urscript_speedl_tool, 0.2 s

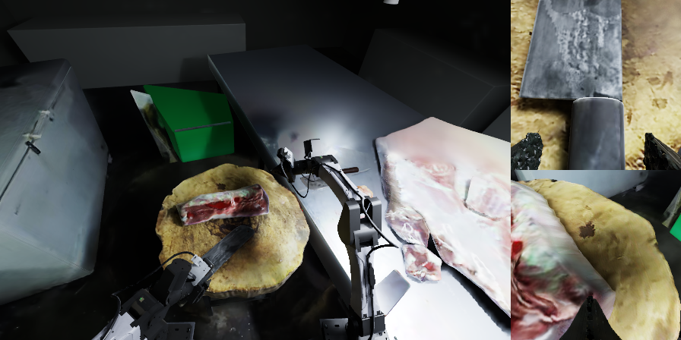R 91 656 595, -87 45 22, 24 0 97, 0. L -174 799 221, 34 78 53, 75 11 -65, 66. Camera 850, 1 74 68, 100 -2 0

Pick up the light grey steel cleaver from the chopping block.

speedl(in_tool([-0.001, 0.000, -0.001, 0.00, 0.00, 0.00]), a=5) # right
rq_move(255) # right
speedl(in_tool([-0.020, 0.003, 0.020, -0.03, -0.04, 0.01]), a=5) # left
rq_move(80) # left
